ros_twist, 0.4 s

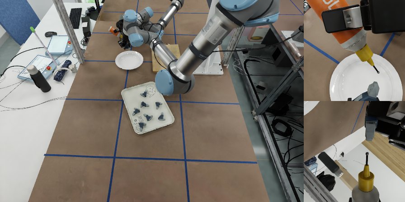R 675 -16 268, 77 61 -16, -33 61 72, 37. L 594 51 195, 21 -33 -92, -83 -55 1, 38. Camera 393 1134 1015, 1 -59 -81, -100 -2 0

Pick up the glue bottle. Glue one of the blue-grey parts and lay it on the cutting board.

right_twist: {linear: {x: 0.000, y: 0.000, z: 0.000}, angular: {x: 0.00, y: 0.00, z: 0.00}}
right_gripper: {position: 0.000}
left_twist: {linear: {x: 0.004, y: -0.008, z: 0.005}, angular: {x: 0.00, y: 0.00, z: 0.00}}
left_gripper: {position: 0.000}
